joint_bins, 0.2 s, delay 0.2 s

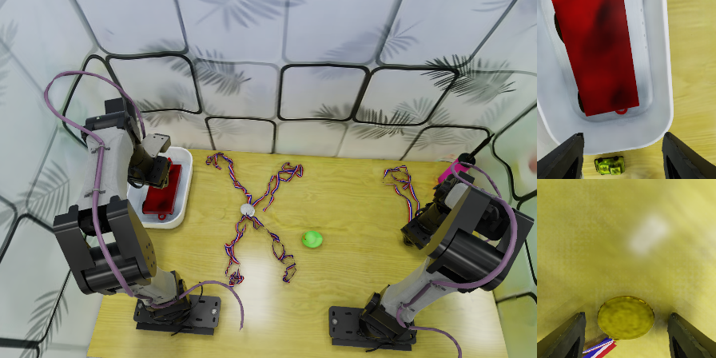R joints -31 103 53 -41 0 109, 239 -375 13, 0 1 -100, -64 77 1, 53. L joints 20 88 72 -68 4 28, 276 319 159, 12 -3 -99, -14 -99 1, 51. Camera -96 20 879, 49 2 -87, 7 -100 2

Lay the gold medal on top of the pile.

128 127 129 126 128 127 85 128 128 128 128 128 128 147
